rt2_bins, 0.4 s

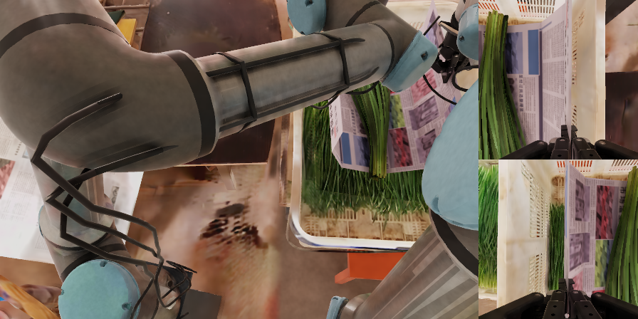R 602 -281 305, 2 -12 -99, -17 98 -12, 3. L 560 -34 308, -2 12 -99, -17 98 12, 3. Camera 51 -7 962, 37 19 -91, 23 -97 -11

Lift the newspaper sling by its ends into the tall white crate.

0 127 122 110 128 128 128 255 127 122 110 128 128 128 255
